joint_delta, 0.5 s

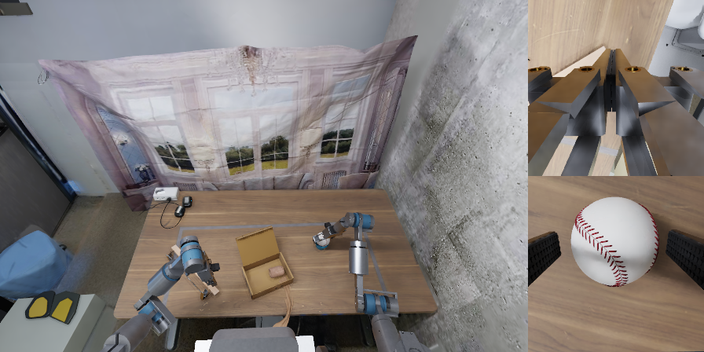R joints 147 -79 -88 -55 12 96 -23, 641 -363 62, 30 9 -95, 27 -96 0, 91. L joints -128 -92 138 -114 -39 130 2, 391 170 169, 2 -10 -99, -96 -26 0, 0. Camera -67 -7 1304, 69 -4 -72, -5 -100 1

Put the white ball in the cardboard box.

R500500501500500500498450 L500500500500500500500501
